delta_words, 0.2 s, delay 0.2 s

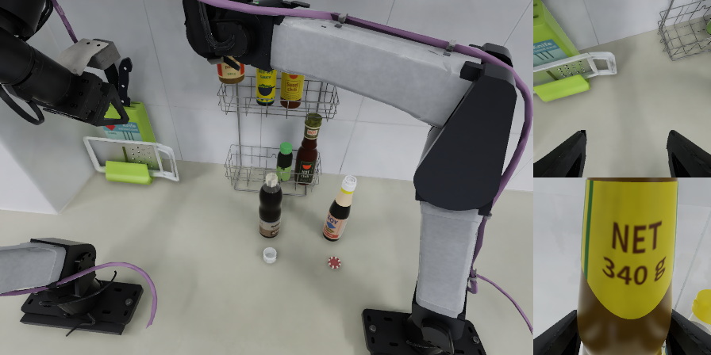R -70 114 541, -2 10 100, 100 -7 3, 53. L -267 243 406, 23 79 56, 93 0 -37, 54. Camera 548, 2 69 73, 100 -4 0

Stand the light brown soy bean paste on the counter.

R left 12 down 5 near 120 tipaway 1 ccw 15 tipleft 3 close 19 L right 5 down 1 near 1 tipaway 1 cw 7 tipleft 4 open 1
